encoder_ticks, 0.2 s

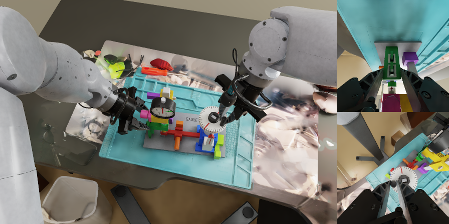R joints 34 -78 -59 -81 61 -22 60, 404 -52 191, -24 25 -94, 69 72 1, 12. L joints -26 -71 92 -88 85 36 36, 416 145 90, 2 -64 -77, 100 3 0, 36. Camera 83 40 790, 47 7 -88, 16 -99 0
2430,1164,1373,1130,2746,1802,2731,12,1748,1238,3093,1050,3018,2459,2452,36

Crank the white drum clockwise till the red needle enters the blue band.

2430,1164,1373,1130,2746,1802,2731,0,1748,1238,3093,1050,3018,2459,2452,0
